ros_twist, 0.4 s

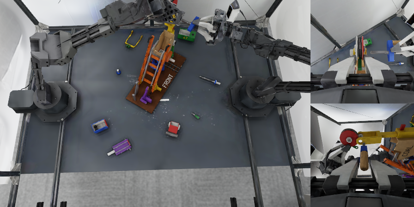R 193 -164 305, 31 95 -4, -2 -3 -100, 20. L 220 -59 357, 60 -37 -71, -53 -85 -1, 16. Camera -319 -13 968, 30 1 -95, -2 -100 -1

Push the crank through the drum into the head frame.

right_twist: {linear: {x: -0.001, y: 0.000, z: 0.001}, angular: {x: 0.00, y: 0.00, z: 0.00}}
right_gripper: {position: 0.000}
left_twist: {linear: {x: 0.000, y: 0.000, z: 0.000}, angular: {x: 0.00, y: 0.00, z: 0.00}}
left_gripper: {position: 0.000}
